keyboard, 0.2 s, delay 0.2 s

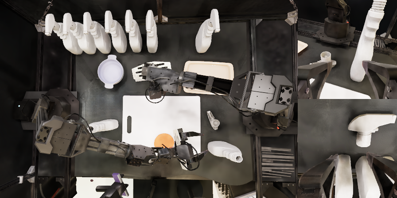R -44 785 193, -7 95 31, -99 -2 -16, 49. L 165 744 -127, 94 28 17, 21 -13 -97, 56. Camera 856, -7 100 7, 100 7 0

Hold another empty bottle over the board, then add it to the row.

R> a4 f1 s3 k1 L> d5 r2 s6 i2 e3 l1
